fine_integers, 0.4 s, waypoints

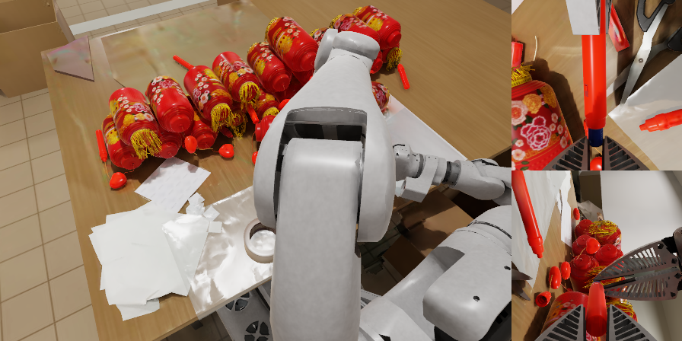R 345 -188 117, 77 64 -5, 8 -2 100, 20. L 432 -109 124, 26 -6 -96, -63 75 -22, 12. Camera 55 287 749, 48 -33 -81, -56 -83 0
34515,-18841,11651,8881,17339,17030,1980,43158,-10916,12358,-10210,27207,-2162,1172

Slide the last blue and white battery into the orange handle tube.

34511,-18834,11648,8883,17341,17035,0,42581,-11380,12380,-10214,27189,-2144,2469
